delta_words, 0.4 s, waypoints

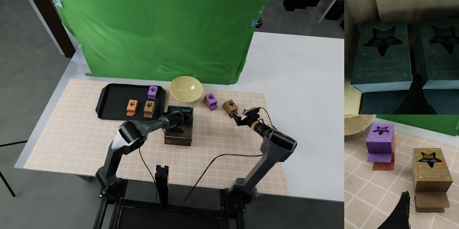R 423 902 589, -35 43 83, 92 0 39, 72. L 42 900 576, 1 79 61, -99 -6 10, 54. Camera 982, 2 84 54, 100 -2 0

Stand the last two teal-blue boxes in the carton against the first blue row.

R right 0 L left 3 up 46 near 1 tipaway 2 ccw 2 tipright 7 close 1
